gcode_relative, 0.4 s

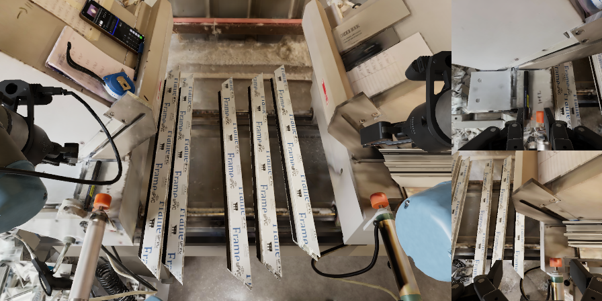R 377 -301 518, 47 2 -88, 3 -100 -1, 87. L 388 319 442, 41 -4 -91, -1 -100 4, 29. Camera 11 8 975, 60 -2 -80, -1 -100 2

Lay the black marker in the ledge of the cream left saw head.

T1 G91 G1 X0.0 Y0.0 Z0.0 A0.0 B0.0 C0.0 S87.6
T2 G91 G1 X3.7 Y3.7 Z-21.3 A-0.7 B1.3 C-0.5 S29.4
